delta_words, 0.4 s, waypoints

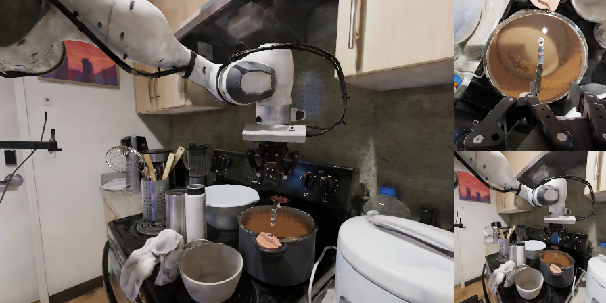R 126 155 561, 5 98 19, -95 -2 31, 48. Camera 409, 0 12 99, 100 0 0

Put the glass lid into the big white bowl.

R right 22 down 80 away 24 cw 4 tipright 1 close 1
